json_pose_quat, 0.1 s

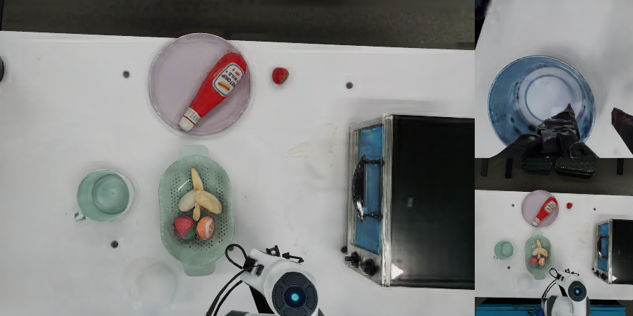R 273 -110 73, -13 -5 -99, 92 38 -14, 35. Camera 509 24 1058, 4 -3 -100, 2 -100 3
{"arm": {"position": [0.273, -0.110, 0.073], "rotation": [0.042, -0.556, -0.828, 0.057], "gripper": 0.035}}

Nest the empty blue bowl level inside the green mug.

{"arm": {"position": [0.273, -0.111, 0.064], "rotation": [0.041, -0.557, -0.828, 0.057]}}
